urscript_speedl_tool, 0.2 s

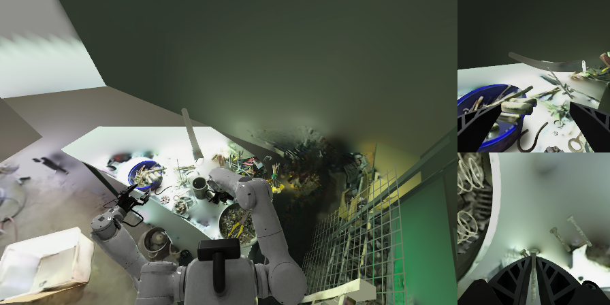R -37 1108 537, 9 99 -5, -89 10 45, 4. L -474 935 529, 30 27 91, 95 -1 -31, 90. Camera 1147, -1 77 64, 100 1 0

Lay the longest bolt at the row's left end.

speedl(in_tool([0.081, 0.089, -0.008, 0.02, -0.09, -0.75]), a=5) # right
rq_move(255) # right
speedl(in_tool([0.000, 0.000, 0.000, 0.00, 0.00, 0.00]), a=5) # left
rq_move(0) # left
